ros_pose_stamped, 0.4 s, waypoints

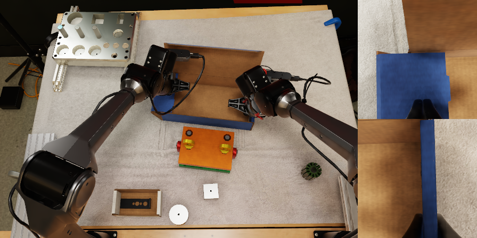R 368 -125 37, 34 -5 -94, -15 -99 0, 8. L 428 116 75, 42 -10 -90, -15 -99 4, 0. Camera 11 33 853, 37 6 -93, 0 -100 -7
right_pose: {position: {x: 0.3678, y: -0.1246, z: 0.0372}, orientation: {x: 0.982, y: -0.072, z: 0.173, w: 0.015}}
right_gripper: {position: 0.0081}
left_pose: {position: {x: 0.4279, y: 0.1156, z: 0.0750}, orientation: {x: 0.972, y: -0.068, z: 0.220, w: 0.037}}
left_gripper: {position: 0.0000}

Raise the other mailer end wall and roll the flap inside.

right_pose: {position: {x: 0.3677, y: -0.1244, z: 0.0372}, orientation: {x: 0.982, y: -0.072, z: 0.173, w: 0.015}}
right_gripper: {position: 0.0000}
left_pose: {position: {x: 0.4140, y: 0.1470, z: 0.0478}, orientation: {x: 0.976, y: -0.058, z: 0.165, w: 0.127}}
left_gripper: {position: 0.0400}
